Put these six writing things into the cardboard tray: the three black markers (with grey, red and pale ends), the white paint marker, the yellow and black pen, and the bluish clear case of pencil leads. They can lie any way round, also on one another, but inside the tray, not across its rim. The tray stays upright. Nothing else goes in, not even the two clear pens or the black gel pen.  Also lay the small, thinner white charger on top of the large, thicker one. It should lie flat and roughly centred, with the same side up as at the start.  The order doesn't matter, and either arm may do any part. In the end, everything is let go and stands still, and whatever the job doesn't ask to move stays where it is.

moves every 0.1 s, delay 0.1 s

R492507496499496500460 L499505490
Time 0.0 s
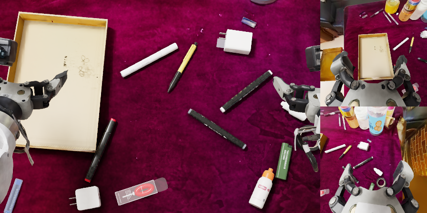C576 R569682314490558581599498514121e585676192 L443676316510556582599502487120e406661192

R483513492498492500460 L498510481
R477520488496488499460 L497516473
R475522487496485499460 L496517470
R475523487496484499460 L496518468
R476524486496484498472 L496518468
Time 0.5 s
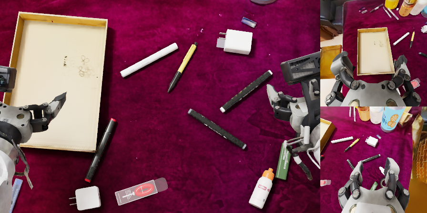C576 R557690310473562574594498535048e587675191 L442682304510556583599502487120e406658180

R476523487496484498488 L496518467
R475523487496484498500 L497518467499500499500
R476522488496484498500 L497518468
R475521488496484498500 L496518468
R476521489497485498500 L496518467
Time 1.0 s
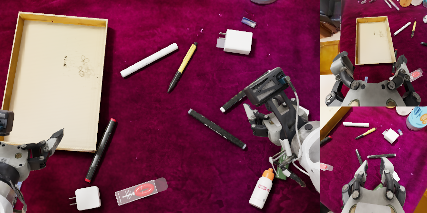C576 R545701303456568559579499561036e591674193 L440690289511555583599501487120e406650163

R476521489497484498500 L496519467
R478521489497485497500 L497518469
R482518492498487497500 L497515473
R486514494499490498500 L497512479
R491513496499494499500 L498510483
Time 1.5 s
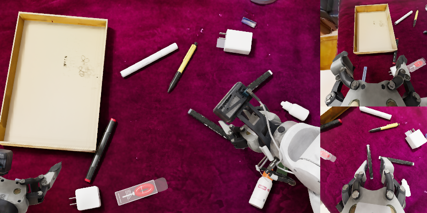C576 R534710298446572544562499578036e593674197 L438697276511556582599501487120e408642151

R493512497499496499500 L498509486
R494510498499497499500 L498508488
R495507499500497500500 L498506490
R496506499 L498505491
R497507498500498499500 L499504492
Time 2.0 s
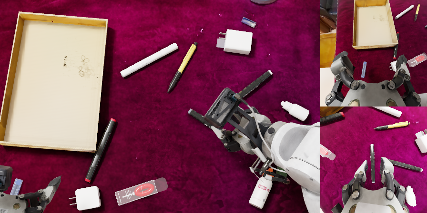C576 R532715297444573540558500581036e593674199 L438700270511556582599501487120e409638147

R496507498 L499504493
R495506499499498500500 L499504493
R496504499 L499504494
R498501500 L499503497
L499501499
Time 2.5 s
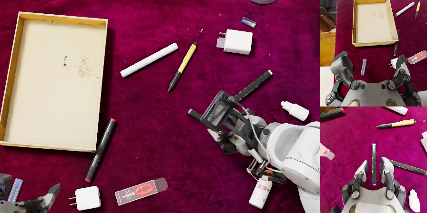C576 R530718296444573538556500583036e592674199 L437701268510556582599501487120e409636146

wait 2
R500503500
R500506500
R500508500
R500508499
R500508499
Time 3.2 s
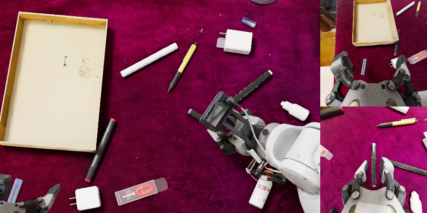C576 R530720297444573538556500583036e592674199 L437701268510556582599501487120e409636146

R500508498
R499509498
R499507498
R500506498
R500505499
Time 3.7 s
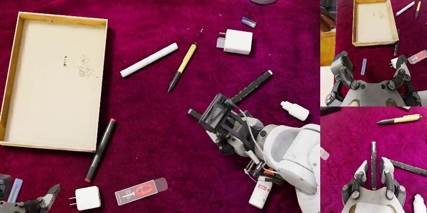C576 R530723297443573538556500583036e592674199 L437701268510556582599501487120e409636146

R500505498
R500505498
R500505499
R500506498
R500505498
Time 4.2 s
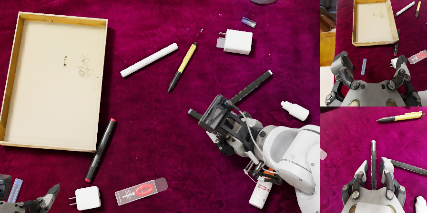C576 R530724297443573538556500583036e592674199 L437701268510556582599501487120e409636146

R500506498
R500507498
R500500500500500500500
R500500500
hold
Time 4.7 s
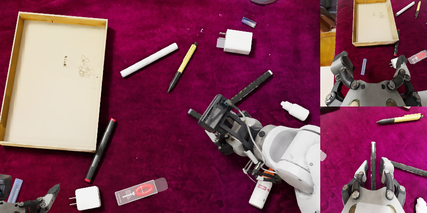C576 R530724297443572539556499583036e592674199 L437701268510556582599501487120e409636146

hold
R500501500500500500465
R500501500500500500465
R500501499500500500477
R500501499500500500487
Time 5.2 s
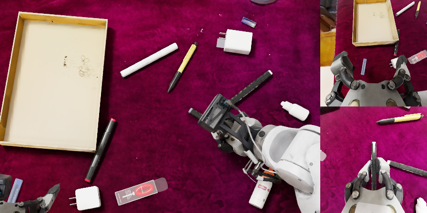C576 R530724297443572539556500583014e591674200 L437701268510556582599501487120e409636146

R500500499500500500487
R500500499500500500487
R494491500
R489481500500499500490
R476475501500498501490
R469476503501498501490
R476484503
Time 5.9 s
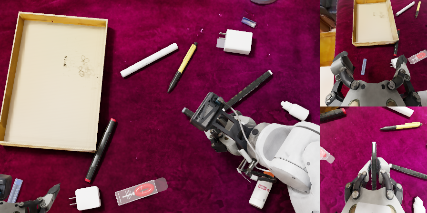C576 R522718297443573537555500584014e588675201 L437701268510556582599501487120e409636146

R476487503501498500490
R472488502501498499490
R463485502501497501490
R464487502500497501490
R464488503500497501490
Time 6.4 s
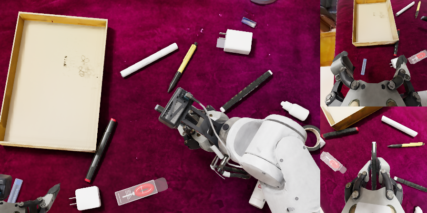C576 R508713297441573535551500586014e580676207 L437701268510556582599501487120e409636146

R464489503501497500490
R465490502501497500490
R464491501
R465492502500497500490
R464491501500497500490
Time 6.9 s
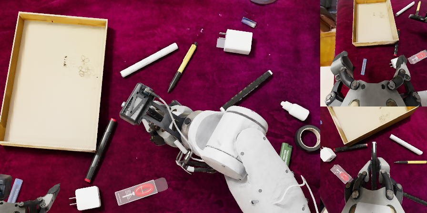C576 R490709298440573532547500588014e570676213 L437701268510556582599501487120e409636146

R465491503501497500490
R464492502500497501490
R465494502500497501490
R464494502
R464495502501498500490
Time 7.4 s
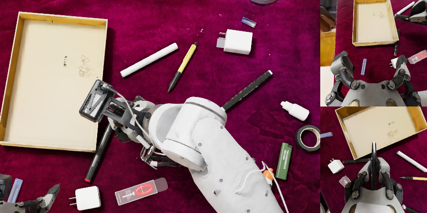C576 R473707299438573529543500590014e559674220 L437701268510556582599501487120e409636146

R464495501500497500490
R465497502500497500490
R465498503501497500490
R465501502501497500490
R465503501500497500490
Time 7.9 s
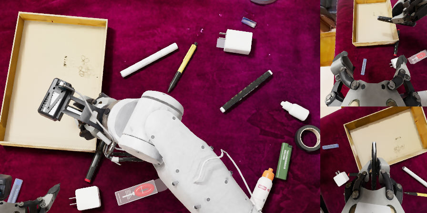C576 R456707300437573526538499593014e548669227 L437701268510556582599501487120e409636146

R467507501e484484520
R468510502500498500490e485482521
R475516503501497499490
R480517502500497500490
R486515502
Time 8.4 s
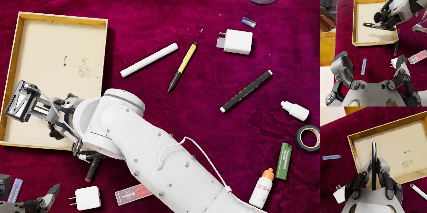C576 R441714300436573523534500594014e541662234 L437701268510556582599501487120e409636146

R492512502
R495511502e499492510
R498510502501499499490e501493510
R501509504
R500507503
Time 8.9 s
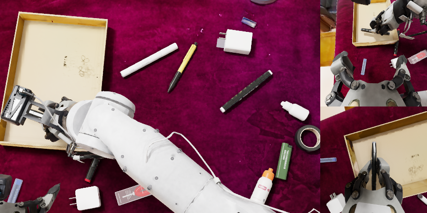C576 R439720300436574522532500595014e538658237 L437701268510556582599501487120e409636146

R497505501
R497505501
R498505501
R499503501e501495507
R499500502e502496507
